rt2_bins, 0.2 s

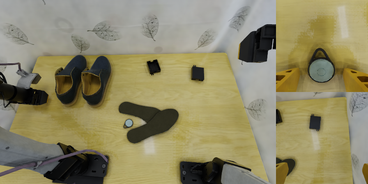R 282 -274 305, 47 -1 -88, -1 -100 0, 94. L 243 485 15, 23 -1 -97, -2 -100 1, 54. Camera 54 1 562, 41 6 -91, 7 -100 -4

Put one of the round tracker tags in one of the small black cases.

0 128 128 128 128 128 128 0 129 135 132 132 126 131 108
